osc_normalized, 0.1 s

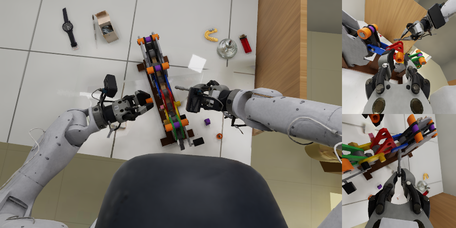R 438 -39 203, 32 69 -65, 93 -7 37, 9. L 387 109 202, 43 -90 1, -78 -37 50, 23. Camera 177 14 1030, 21 2 -98, 11 -99 0

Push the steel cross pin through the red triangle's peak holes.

[0.000, 0.011, 0.024, -0.015, -0.048, 0.173, 1.00, 0.000, 0.000, 0.000, 0.000, 0.000, 0.000, 1.00]
